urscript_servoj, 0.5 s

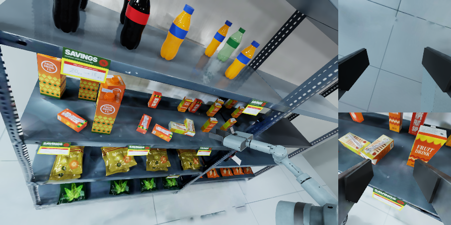R joints 68 -32 -37 -92 111 35 -49, 495 -786 92, 77 3 -63, 5 -100 1, 65. L joints -88 -89 102 -101 14 47 -17, 317 418 -360, 24 3 -97, 0 -100 -3, 88. Base. Head -42 52. Camera 333 -26 614, 42 -66 -62, -52 -74 43
servoj([1.1825, -0.5663, -0.6543, -1.6108, 1.9383, 0.6142, -0.8509]) # right
rq_move(66) # right
servoj([-1.5378, -1.5504, 1.7740, -1.7640, 0.2524, 0.8147, -0.2995]) # left
rq_move(0) # left
set_base([0.000, 0.000, 0.0000])
set_head([-0.7375, 0.9064])

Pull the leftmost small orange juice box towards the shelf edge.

servoj([1.6125, -0.4345, -0.9578, -1.3147, 2.2168, 1.0265, -1.3728]) # right
rq_move(3) # left
